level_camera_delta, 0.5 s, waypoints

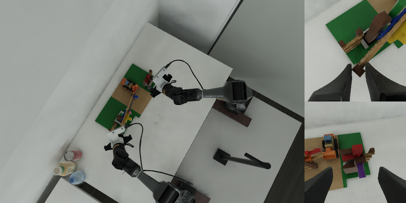R 14 1267 316, -47 73 48, 68 -4 73, 68. L -181 1304 35, -19 86 47, 92 -1 39, 19. Camera 1440, 0 99 17, 100 0 0

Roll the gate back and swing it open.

R507553499498477504499 L528502498499473502498
